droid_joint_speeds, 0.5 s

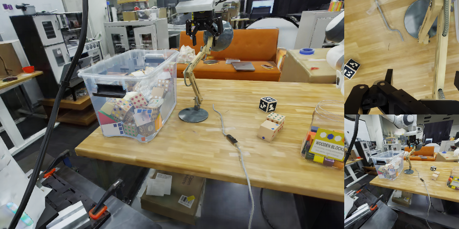R joints 14 41 -33 -72 24 115 -22, 761 -115 331, 13 -3 -99, -2 100 -3, 87. Camera -13 -469 485, 71 50 -49, 55 -84 -6

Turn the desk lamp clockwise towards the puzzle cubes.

[0.04, 0.00, 0.01, 0.00, -0.01, -0.02, 0.04, 0.00]
